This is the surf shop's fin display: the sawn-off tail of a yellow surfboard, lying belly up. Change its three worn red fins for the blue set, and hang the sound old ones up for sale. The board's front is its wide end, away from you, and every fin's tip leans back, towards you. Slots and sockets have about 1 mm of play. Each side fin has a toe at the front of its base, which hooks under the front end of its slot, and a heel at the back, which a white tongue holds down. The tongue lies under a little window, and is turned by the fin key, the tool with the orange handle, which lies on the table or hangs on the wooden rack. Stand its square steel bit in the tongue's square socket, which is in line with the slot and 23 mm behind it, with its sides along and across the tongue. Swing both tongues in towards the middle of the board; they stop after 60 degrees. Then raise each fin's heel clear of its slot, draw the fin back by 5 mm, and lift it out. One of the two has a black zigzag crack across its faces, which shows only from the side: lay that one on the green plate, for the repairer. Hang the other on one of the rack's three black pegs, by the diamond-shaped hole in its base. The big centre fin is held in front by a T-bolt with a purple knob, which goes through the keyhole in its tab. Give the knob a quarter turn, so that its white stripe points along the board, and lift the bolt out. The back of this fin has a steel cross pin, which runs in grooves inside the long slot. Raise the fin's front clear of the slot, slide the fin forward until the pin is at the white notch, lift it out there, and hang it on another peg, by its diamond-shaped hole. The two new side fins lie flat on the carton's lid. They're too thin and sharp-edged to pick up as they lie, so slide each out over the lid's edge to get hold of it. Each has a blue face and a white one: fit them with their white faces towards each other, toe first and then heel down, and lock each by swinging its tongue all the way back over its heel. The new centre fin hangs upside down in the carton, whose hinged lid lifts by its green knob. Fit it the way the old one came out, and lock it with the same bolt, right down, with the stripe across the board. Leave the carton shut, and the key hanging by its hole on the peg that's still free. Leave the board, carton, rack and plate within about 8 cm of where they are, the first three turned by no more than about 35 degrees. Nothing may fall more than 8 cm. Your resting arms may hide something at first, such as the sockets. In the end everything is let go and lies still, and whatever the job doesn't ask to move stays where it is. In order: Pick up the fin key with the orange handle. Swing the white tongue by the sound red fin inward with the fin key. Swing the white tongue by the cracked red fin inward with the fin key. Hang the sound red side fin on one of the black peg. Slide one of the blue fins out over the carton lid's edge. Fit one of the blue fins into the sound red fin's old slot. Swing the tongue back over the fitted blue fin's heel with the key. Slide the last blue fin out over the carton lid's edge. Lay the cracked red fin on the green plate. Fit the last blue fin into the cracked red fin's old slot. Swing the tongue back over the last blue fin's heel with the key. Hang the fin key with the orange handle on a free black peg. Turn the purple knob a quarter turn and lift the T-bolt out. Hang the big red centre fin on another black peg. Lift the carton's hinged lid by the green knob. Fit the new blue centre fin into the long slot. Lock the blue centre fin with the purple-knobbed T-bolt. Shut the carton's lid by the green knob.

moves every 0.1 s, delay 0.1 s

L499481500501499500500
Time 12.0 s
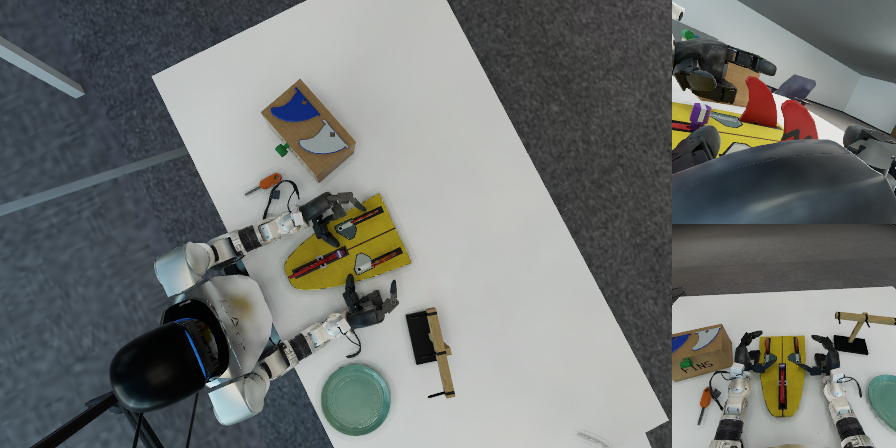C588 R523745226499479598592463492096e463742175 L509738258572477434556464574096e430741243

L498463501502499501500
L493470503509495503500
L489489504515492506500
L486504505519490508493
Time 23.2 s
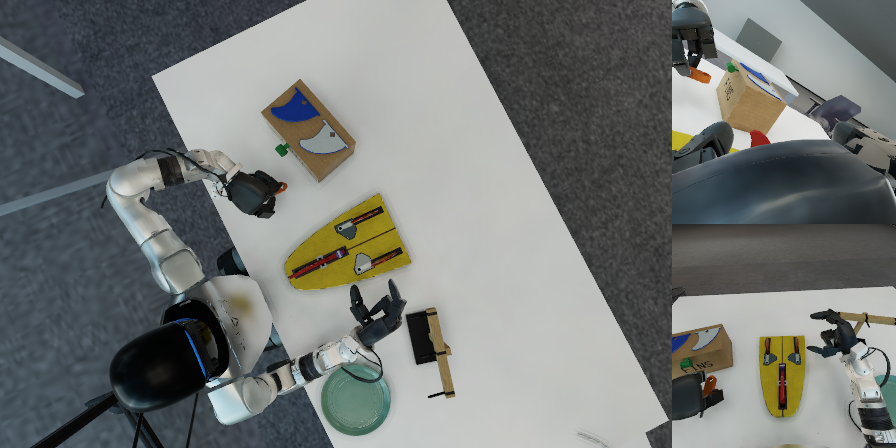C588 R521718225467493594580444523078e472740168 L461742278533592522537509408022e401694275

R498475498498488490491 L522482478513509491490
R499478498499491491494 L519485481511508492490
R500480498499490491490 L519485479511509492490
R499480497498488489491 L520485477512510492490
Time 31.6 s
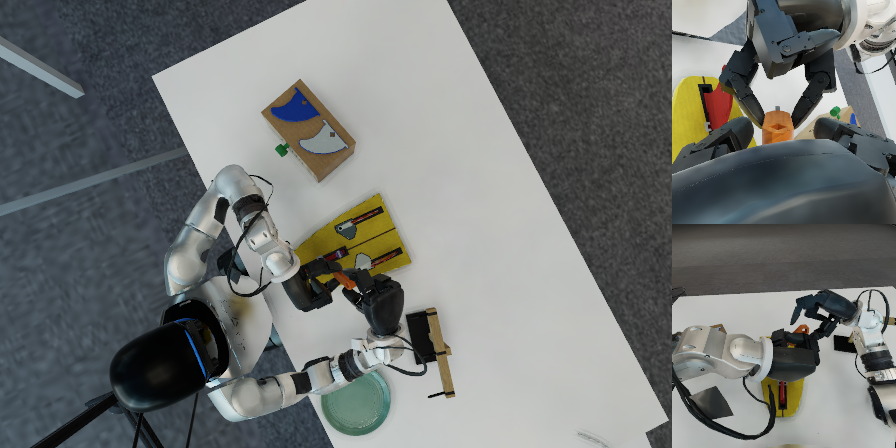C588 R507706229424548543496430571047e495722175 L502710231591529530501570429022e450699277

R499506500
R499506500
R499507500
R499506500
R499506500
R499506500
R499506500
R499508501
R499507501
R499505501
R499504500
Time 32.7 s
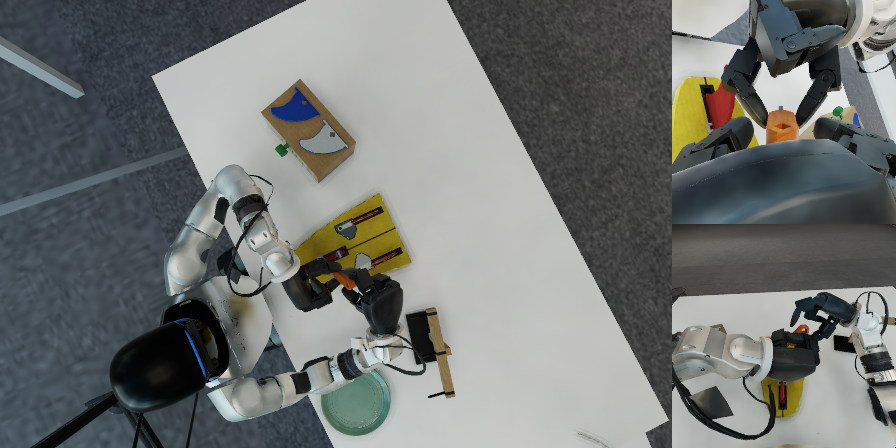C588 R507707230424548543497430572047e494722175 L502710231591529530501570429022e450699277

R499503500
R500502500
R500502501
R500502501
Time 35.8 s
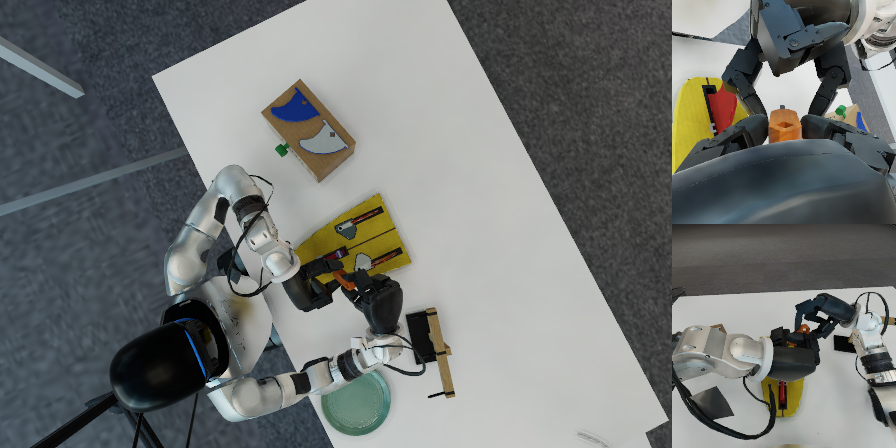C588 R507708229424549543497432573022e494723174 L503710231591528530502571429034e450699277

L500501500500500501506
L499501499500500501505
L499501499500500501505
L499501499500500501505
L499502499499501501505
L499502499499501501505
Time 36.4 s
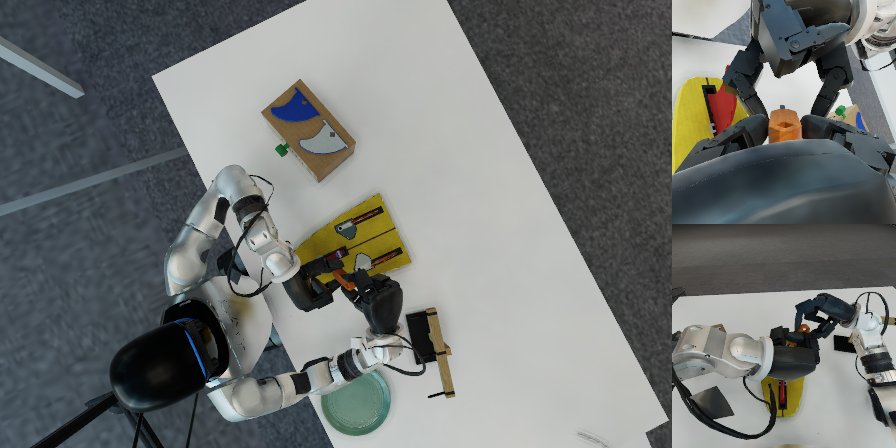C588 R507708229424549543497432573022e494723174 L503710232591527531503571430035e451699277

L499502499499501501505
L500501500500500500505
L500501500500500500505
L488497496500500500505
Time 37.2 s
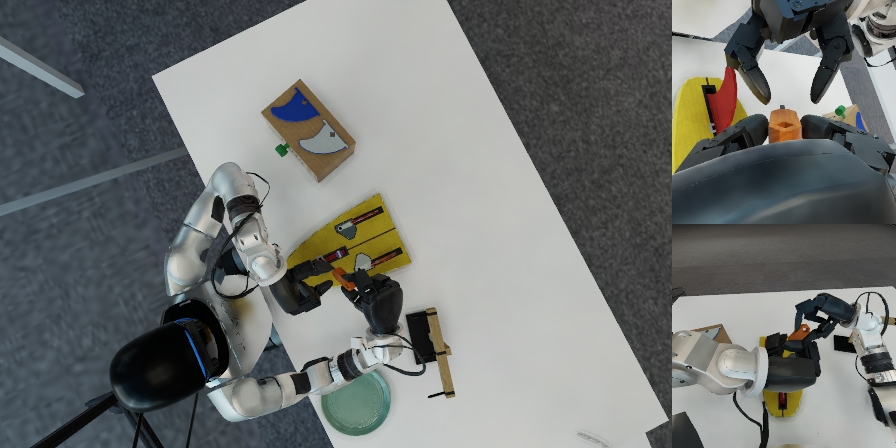C588 R507707229424549543497432573022e494723174 L496707231591527532504571429036e448697278

L480484525486489501500
L488488522488491501500
L489488521487491500500
L488488526485490500500e463506504
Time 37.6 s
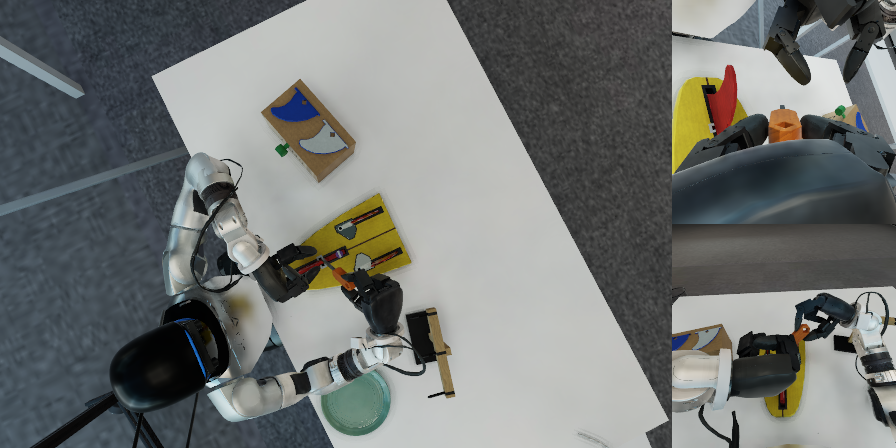C588 R507707229424549543497432573022e494723174 L490702239586531540514562423036e436695282

L490491523488491500500e471507502
L490488522487491498493
L489489529487489499493
L491492524489490499495
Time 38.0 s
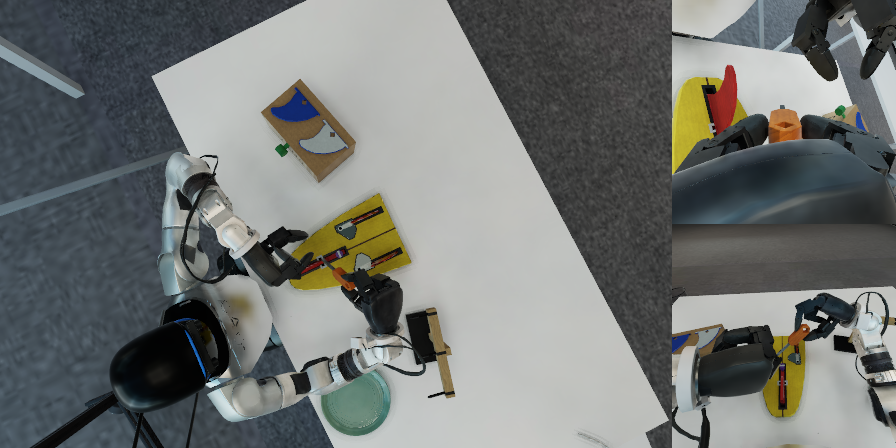C588 R507707229424549543497432573022e494723174 L486700248580538546524550417033e425697283

L492489524488491497493
L490491528486489498495
L491495524489490500500
L490494525489490498495
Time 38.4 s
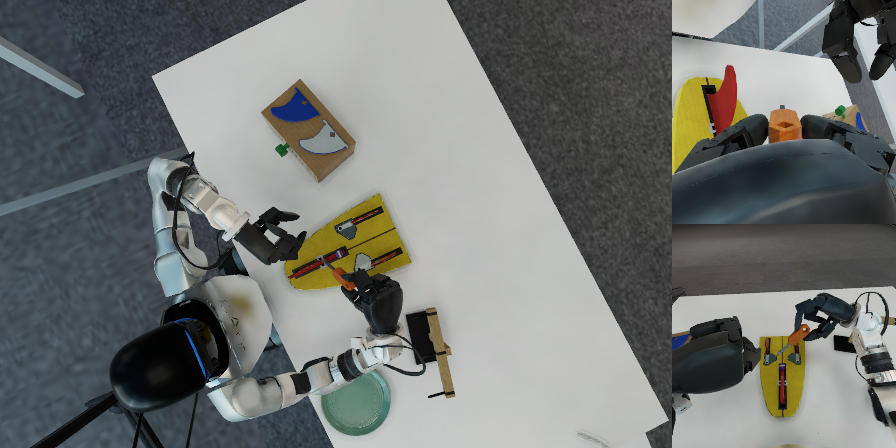C588 R507707229424549543497432573022e494723174 L482698257574544551536538415027e415701281

L488499530487489499495e489520493
L490502525489490500500
L491501523490491500500
L491504522490491501500
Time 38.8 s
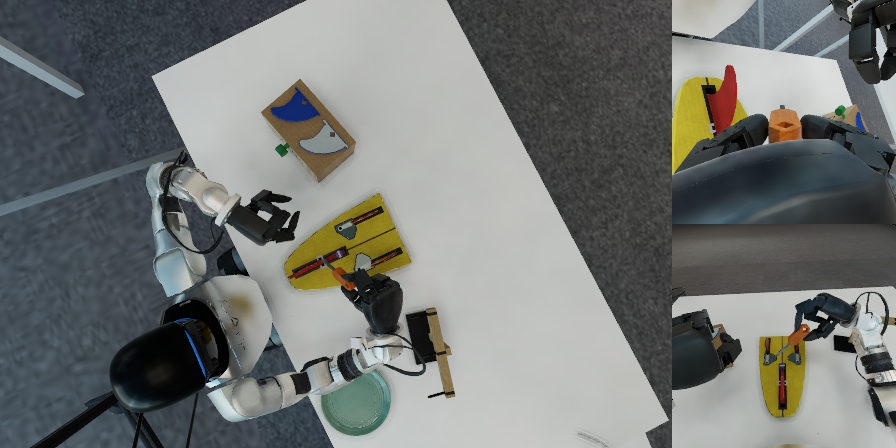C588 R507707229424549543497432573022e494723174 L479697266569548554548526416023e411706279

L490506525488491502500
L493504515493495501500
L494505511493496501500
L495506510494496501500
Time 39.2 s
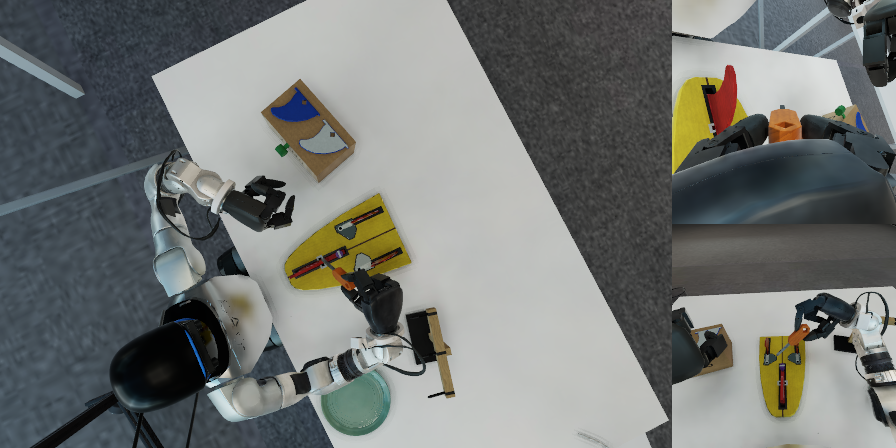C588 R507707229424549543497432573022e494723174 L476698274564553556556518419023e409709278

L495507511493496502500
L496506509494497502500
L496507508495497502500
L496506507496497501500
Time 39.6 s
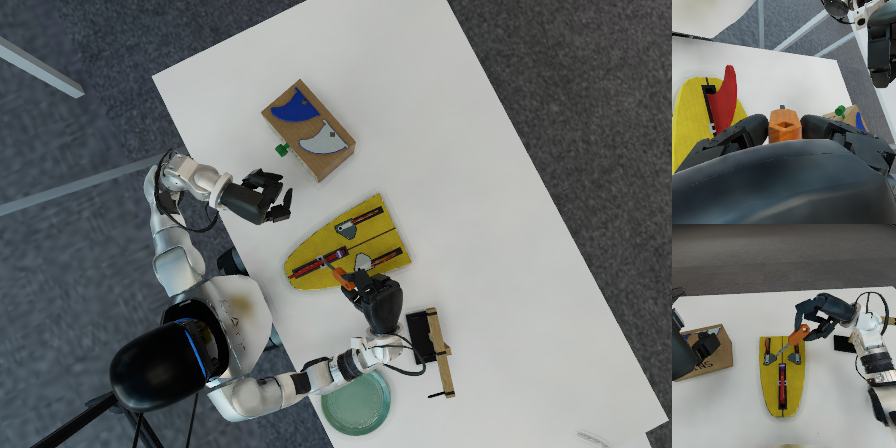C588 R507707229424549543497432573022e494723174 L475699277561557555560513421023e408711277

L497506507496497501500
L497506507496497501500
L497506505496498502500
L498505502497500502500
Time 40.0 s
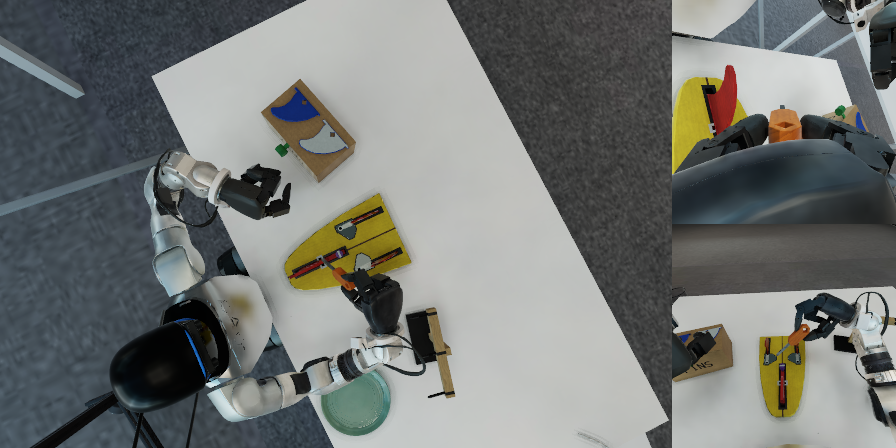C588 R507707229424549543497432573022e494723174 L474700280559558556563510423023e408712276

L499504500
L499503499
L500503499
L500503499
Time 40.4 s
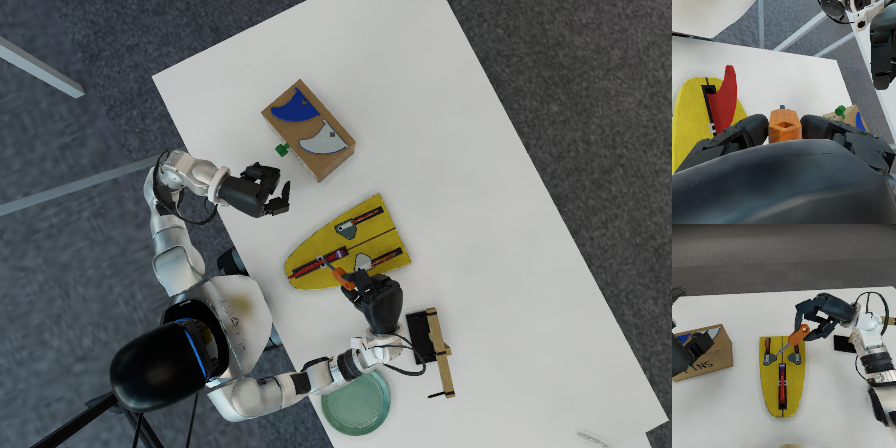C588 R507707229424549543497432573022e494723174 L474700281559559555563509423023e407712276

L500503499
L500503498
L500503498
L500503498
L500503498
L500503498
L500503498
L500503498
L500503499
L500503499
R499502507498499502490e501498504 L500502499
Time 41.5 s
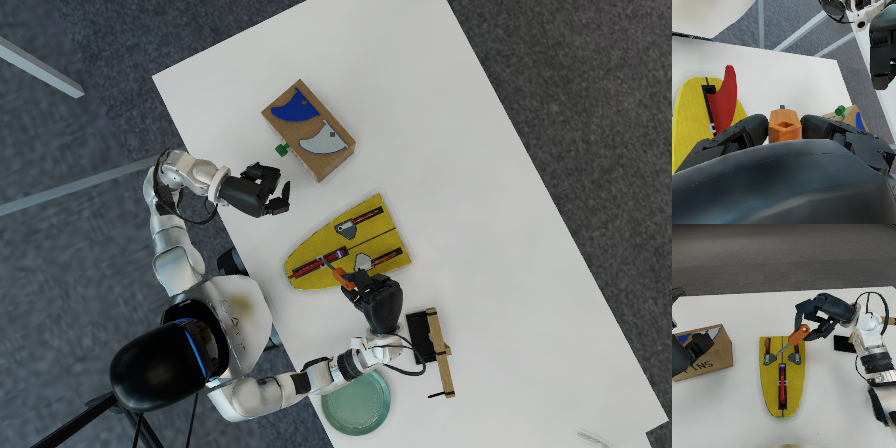C588 R507707229424549543497432573022e494722175 L474700281558560555563509423023e407712276

R497509524491498506490e503494514
R492520546479497510490e505487527
R487535561466498511490e505481538
R484549565457501507490e502476543
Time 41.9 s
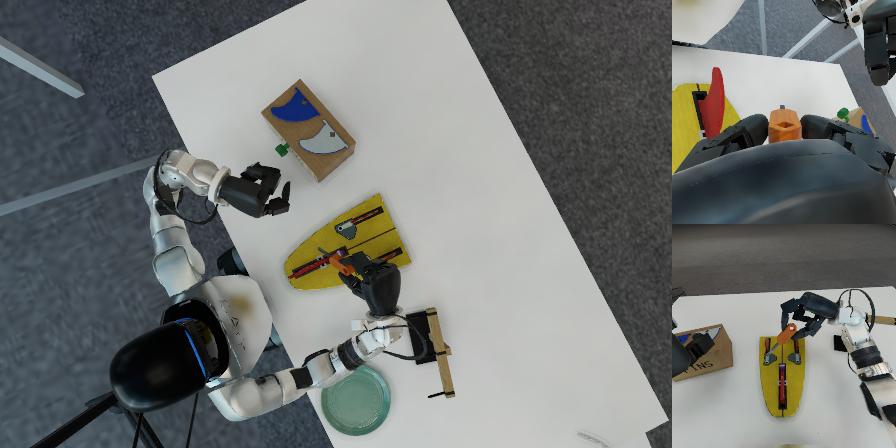C588 R504710240419548534499441581022e495719181 L474701280558560555563509423023e407712276

R486558557453506499490e498473543
R493560542455510490490e494474539
R501552526462511486490e492478531
R506537512474509487490e493485520
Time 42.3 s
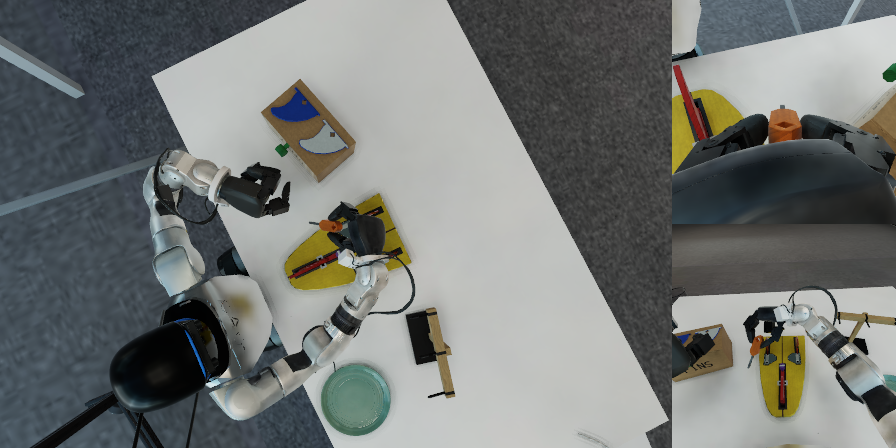C588 R499725259421561511503486599022e495711195 L474701280558560555563509423023e407712276

R507521503486506492490e497493509
R505510499494503496490
R502503499497501498490
R502501500
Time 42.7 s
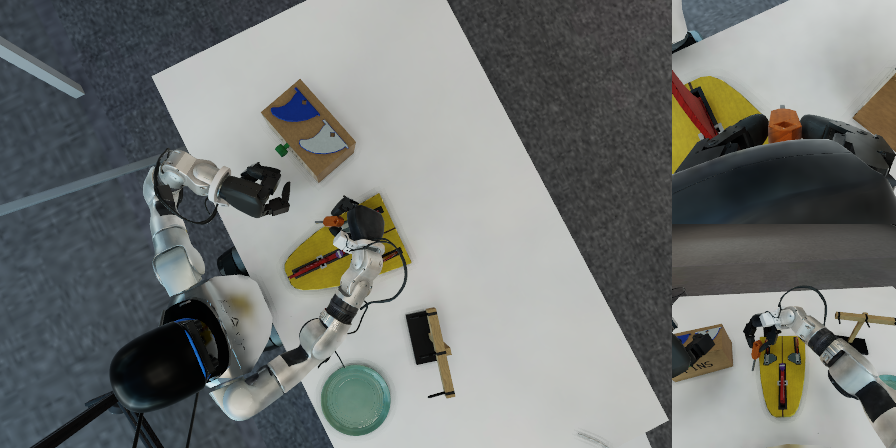C588 R500732261427568505509502600022e493707199 L474701280558560554563509423023e407712276

hold
hold
hold
hold
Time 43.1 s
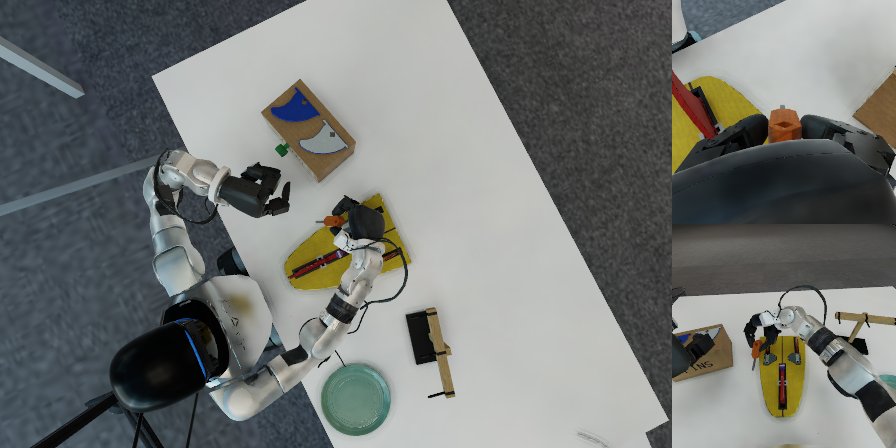C588 R501732261427568505509502600022e493707200 L474701280558560554563509423023e407712276

hold
R501501499501495493490
R502500499503490488490
R503499499504487484490
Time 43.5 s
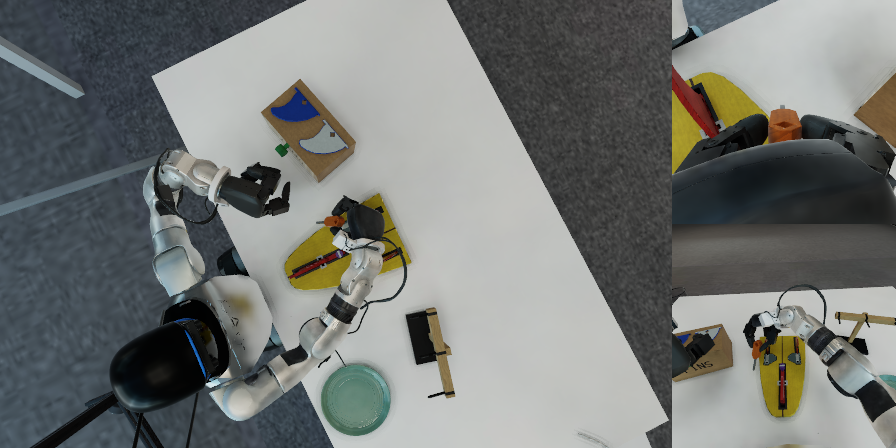C588 R501732261430572503506502600022e493706200 L474701280558560554563509423023e407712276

R505500498504487484490
R503501498504487484490
R503502497504487484490
R503502497504486484490
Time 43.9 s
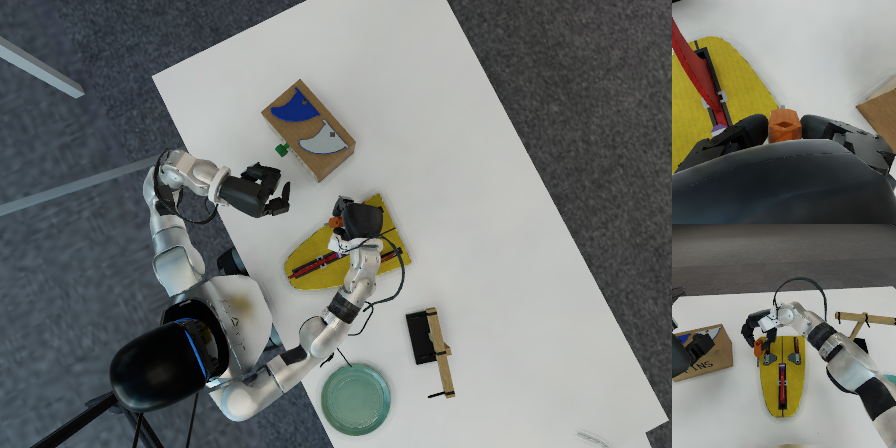C588 R502732261446584497490497599022e493704201 L474701280558560554563509423023e407712276

R505502496504487484490
R504504495504487484490
R502504494505486484490
R502504494505486484490
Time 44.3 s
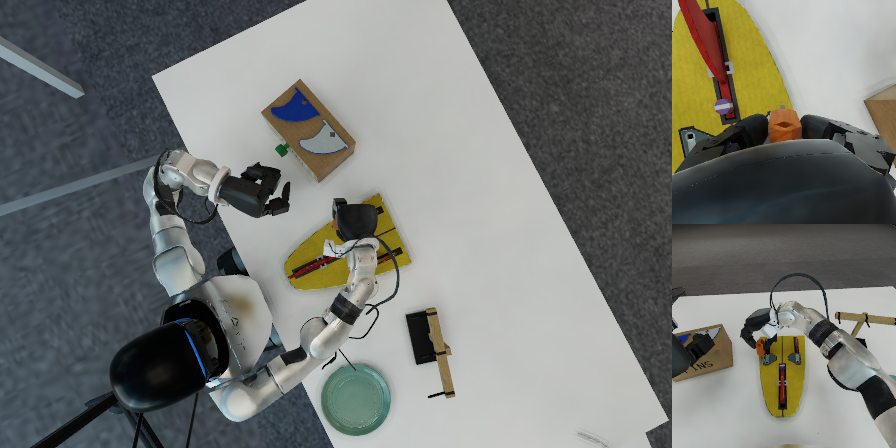C588 R503733260464593493473496596022e494702201 L474701280558560554563509423023e407712276

R502505494504487485490
R501508496502492491490
R501510497501496496490
R500509498
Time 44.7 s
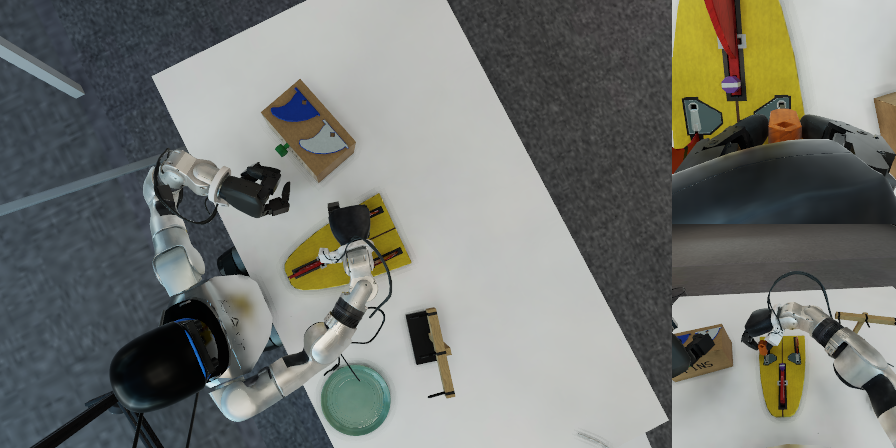C588 R504734258482598494459498591022e495702199 L474701280558560554563509423023e407712276

R500507498
R500505499
R500504499
R500504499501501503490
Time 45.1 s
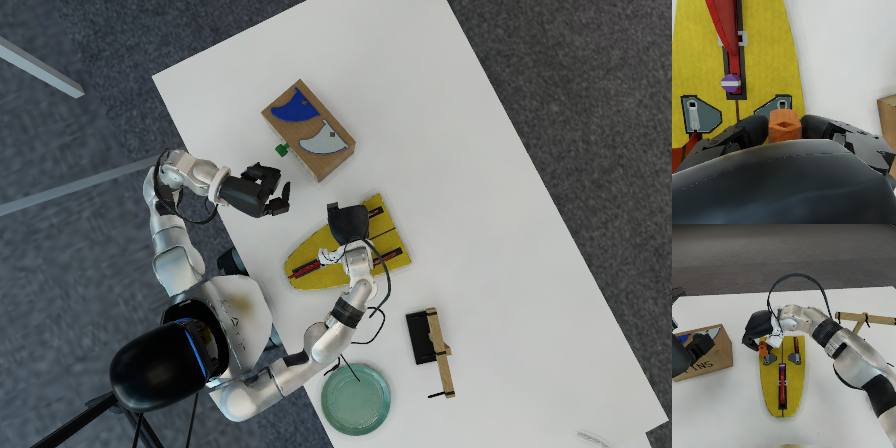C588 R504735258483598493457499590022e495702199 L474701280558560554563509423023e407712276

R500503499501502503490
R501503499500502502490
R500503499
R501503499
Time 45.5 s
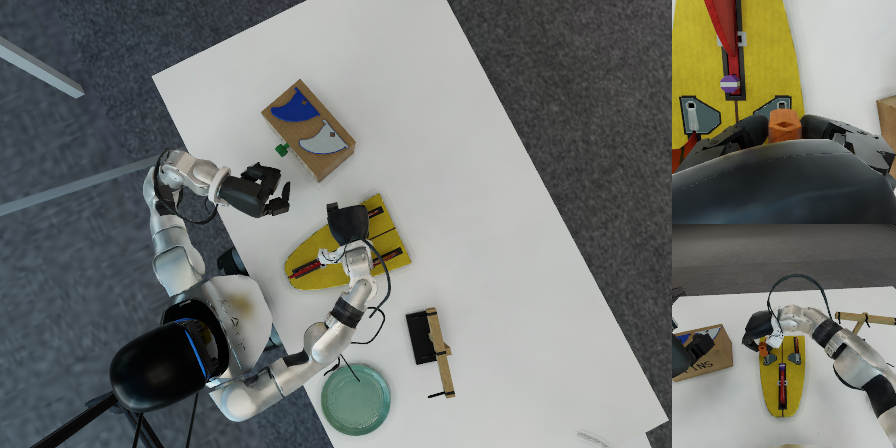C588 R503735258483598494457498590022e495702199 L474701280558560554563509423023e407712276

R501503499
R500503499
R500502499
R500502499
R500503499
R500502499
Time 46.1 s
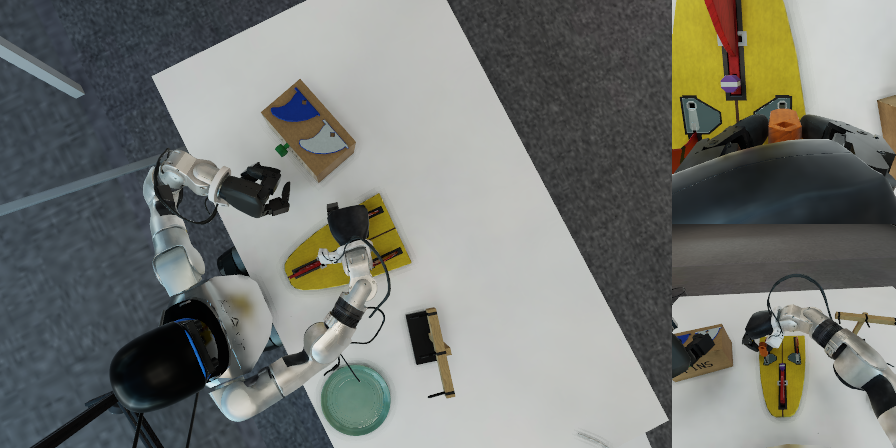C588 R503735258483598493457499590022e495702199 L474701280558560554563509423023e407712276

R500502499
R500503499
R501503499501501503490
R501503499501501503490
R501503499
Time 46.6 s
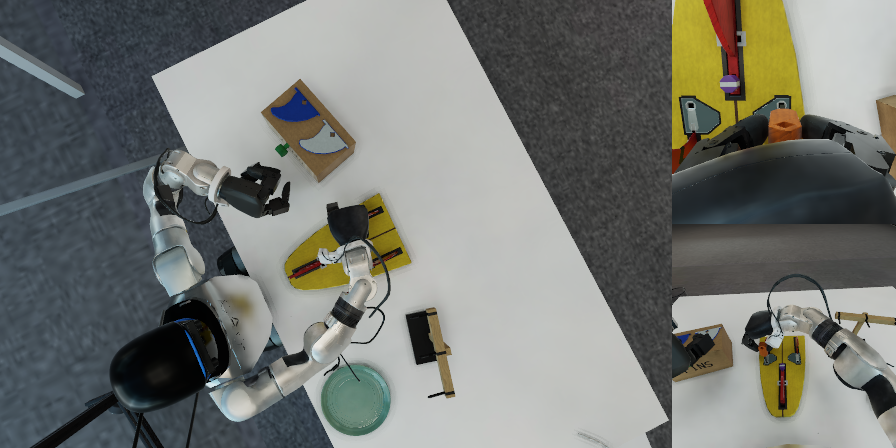C588 R503735258482598494458498591022e495702199 L474701280558560554563509423023e407712276

hold
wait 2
R500503499
R500505499
R500507499
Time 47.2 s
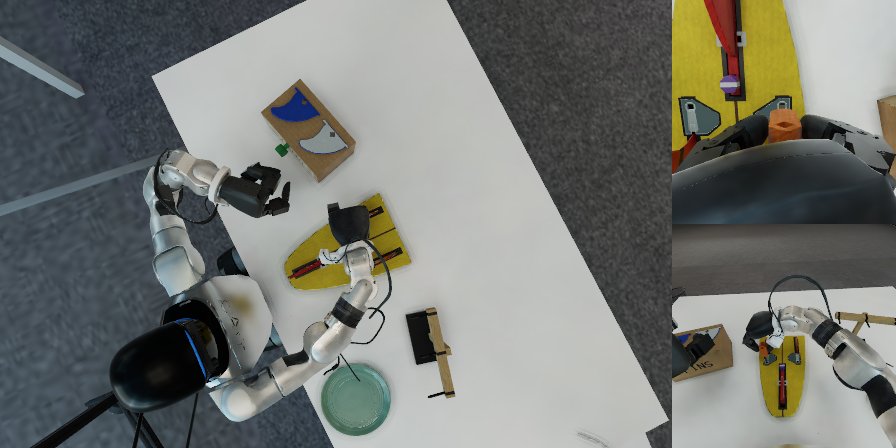C588 R504736258481598494458497591022e495702199 L474701280558560554563509423023e407712276

R500507499
R500508499
R500508499
R500508498
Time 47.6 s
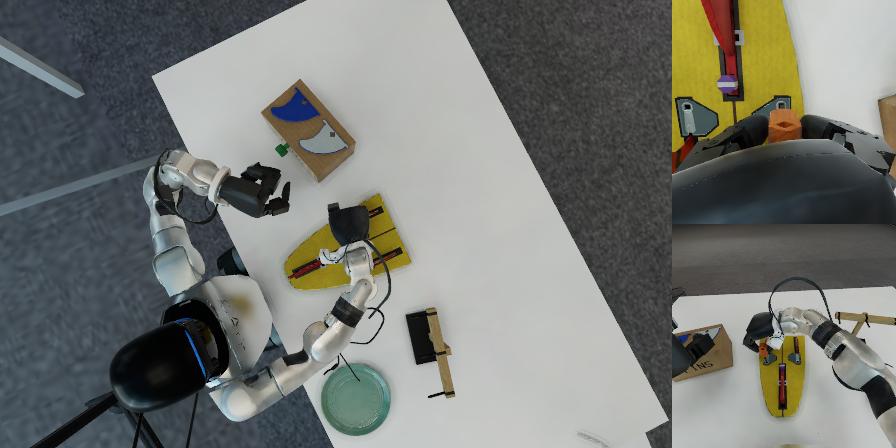C588 R504737258482598495458497591022e495703199 L474701280558560554563509423023e407712276

R500508498
R500506498
R500504499
R500504499
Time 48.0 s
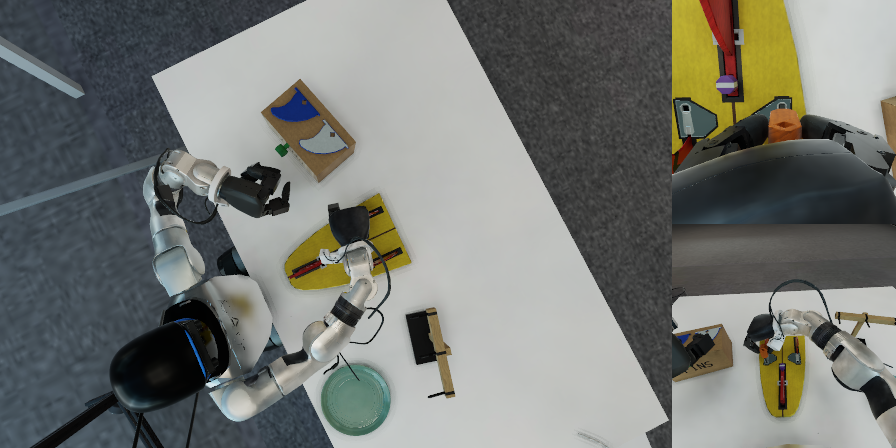C588 R504738258482598495458497591022e495703199 L474701280558560554563509423023e407712276

R500504499
R500503499
R499502499
R499502499
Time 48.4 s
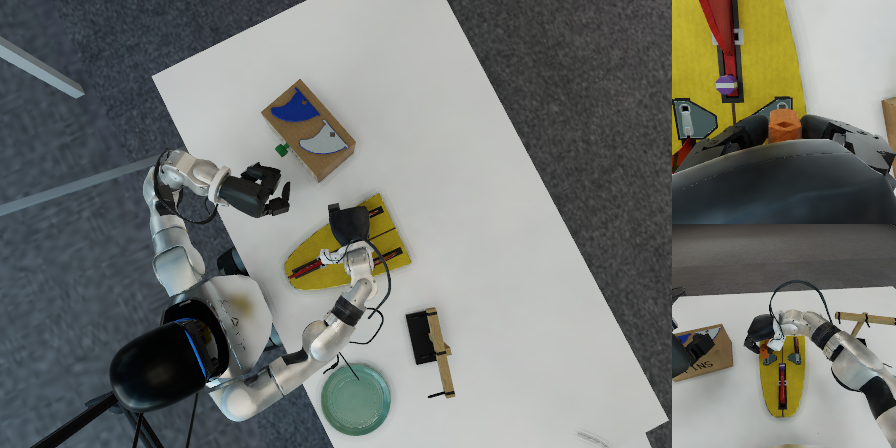C588 R504739258481598495458497591022e494703199 L474701280558560554563509423023e407712276

R499502499
R500502499
R500502499
R500502499
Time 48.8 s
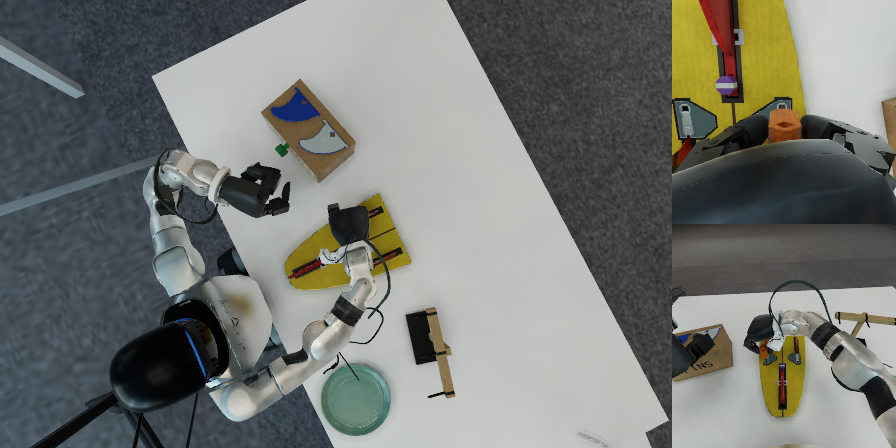C588 R504739258481598494458497591022e495703199 L474701280558560554563509423023e407712276

hold
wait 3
R500501500500509501490
R501499500500517501490
R501497501500522500490
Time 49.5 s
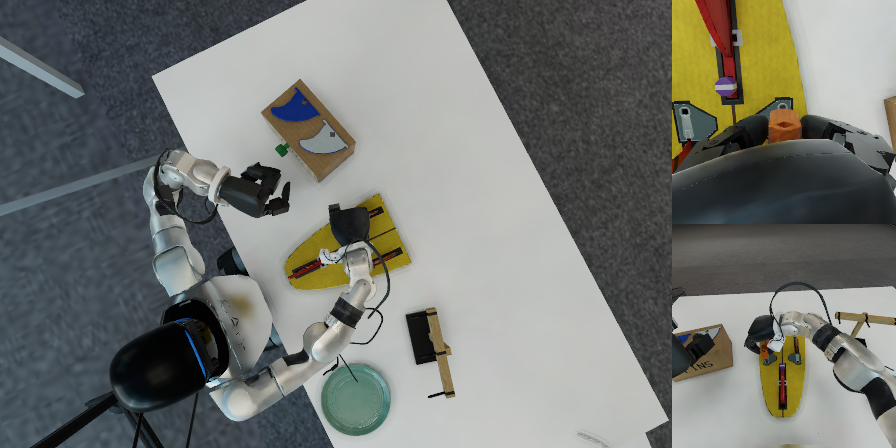C588 R504739258481598495463497593022e495705198 L474701280558560554563509423023e407712276

R500497501500523500490
R501497501500524500490
R501497500500524500490
R501498500500524500490
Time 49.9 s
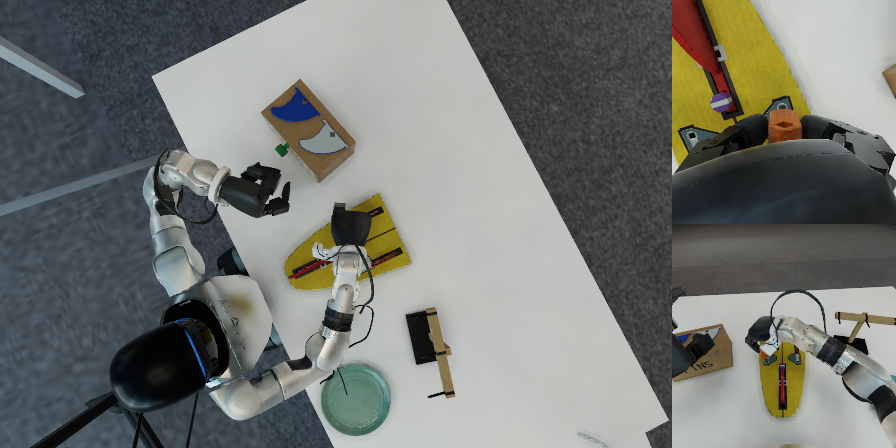C588 R504739258480598500489498599022e496712192 L474701280558560554563509423023e407712276

R501498500501524500490
R502498500501525499490
R502498500501524499490
R502498500500524499490
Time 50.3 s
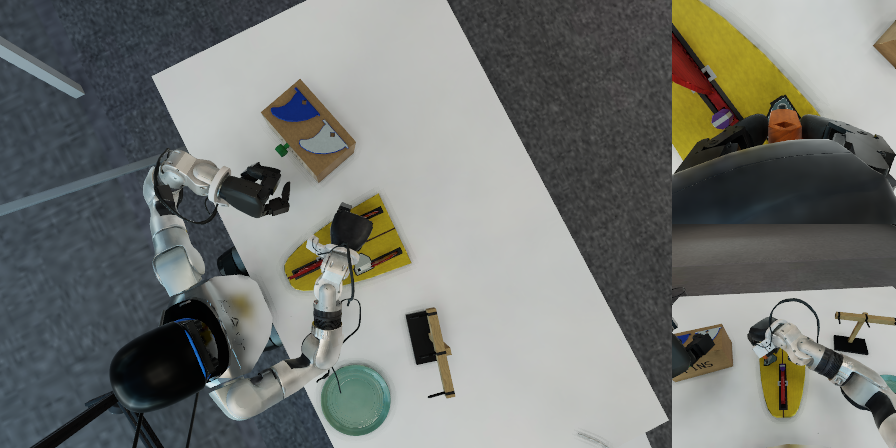C588 R504739258480598505517498598022e494716192 L474701280558560554563509423023e407712276

R502498500501524499490
R502498500501524498490
R502498500501524498490
R502498500501524498490
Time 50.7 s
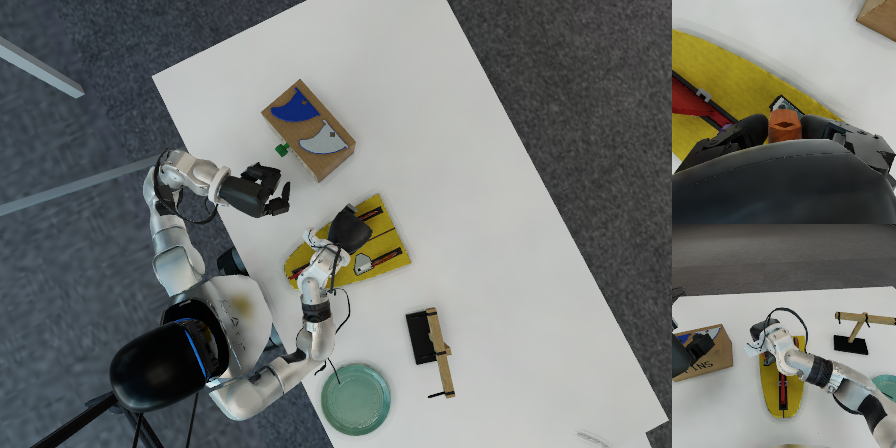C588 R504739258481598510544499590022e490718196 L474701280558560554563509423023e407712276

R502498500500525498490
R502498500500525498490
R503498500500524497490
R503498499500516497490
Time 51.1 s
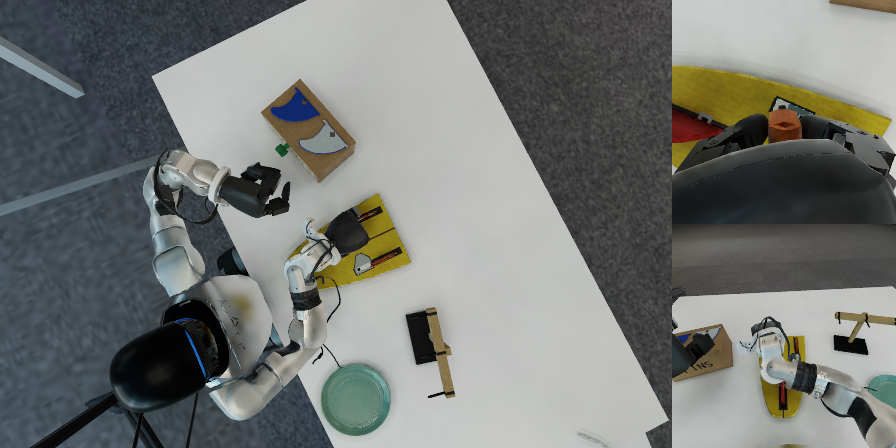C588 R504739258485598515567499574022e487717201 L474701280558560554563509423023e407712276

R503498499500508497490
R502498499500502497490
R503498499
R503498500
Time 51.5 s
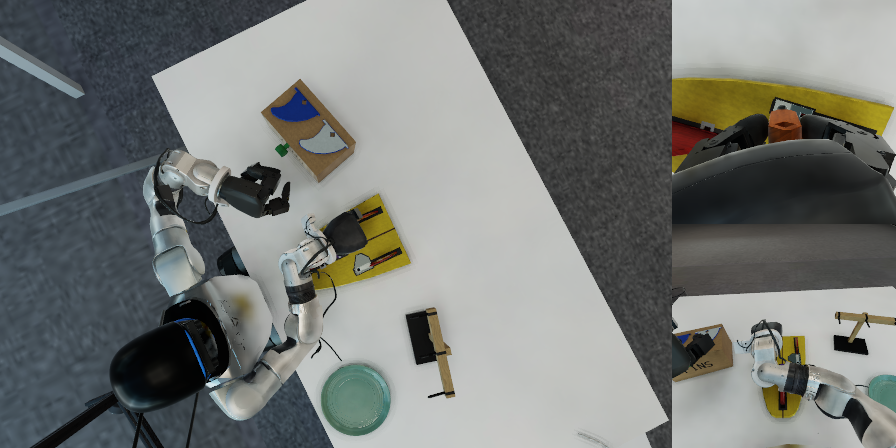C588 R504739258487598516574499567022e485716204 L474701280558560554563509423023e407712276

R503498500
R503498500
R503498499
R503498499
R503498500
R502498500
R503498500
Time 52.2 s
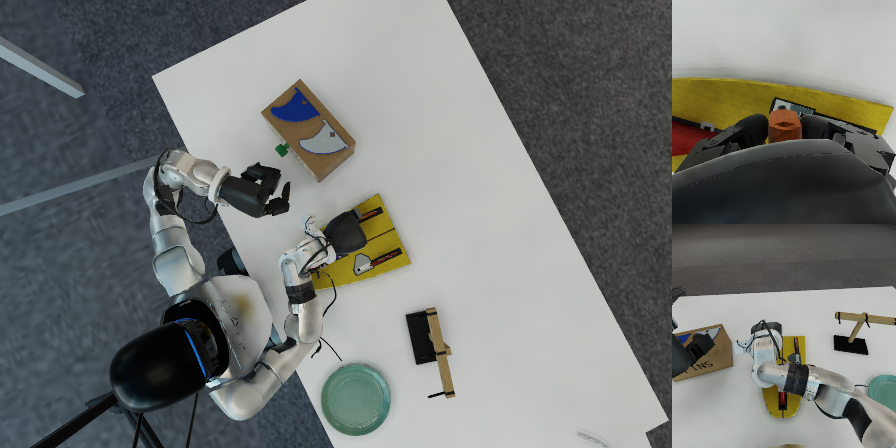C588 R504739258487598516574499567022e485716204 L474701280558560554563509423023e407712276

R503498499
R503490499
R503481500
R504473495503500499490
R505470491506499499490
R508474479511498501490
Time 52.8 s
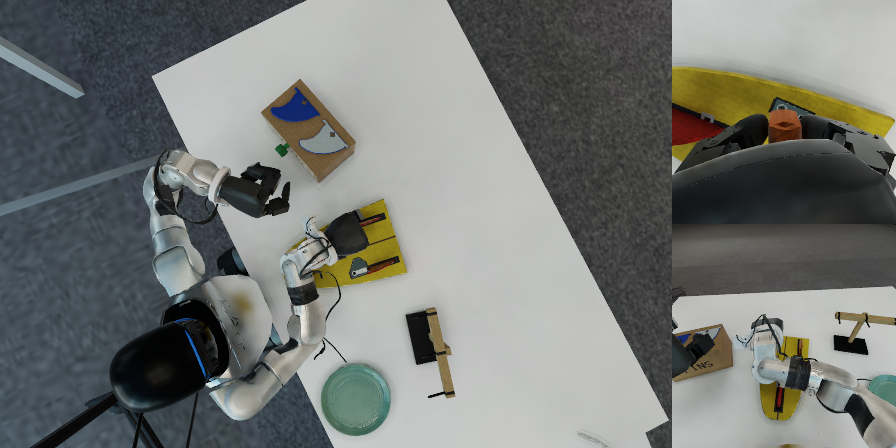C588 R504735256486598516574500567022e487714203 L474701280558560554563509423023e407712276

R509477472515497503490
R509481473516497503490
R507485471517499502490
R508487469518501501490
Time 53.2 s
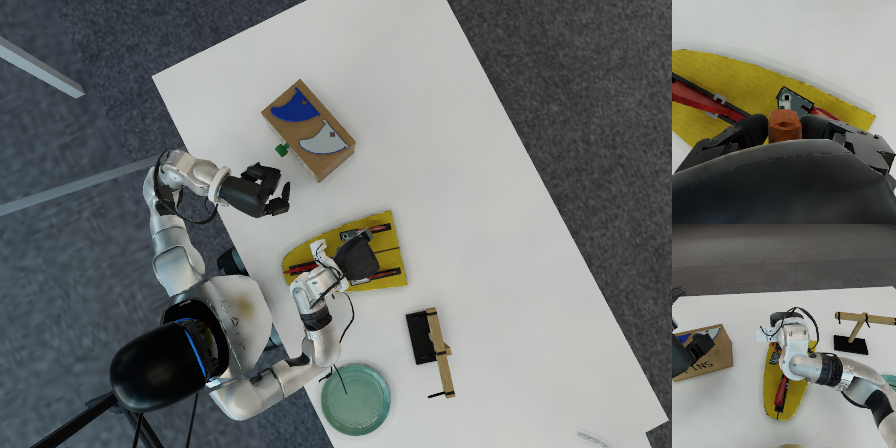C588 R508729246482594528574494567022e494716191 L474701280558560554563509423023e407712276

R509489472516502500490
R508489472516505497490
R509493468516507496490
R510494471514508496490e487521473
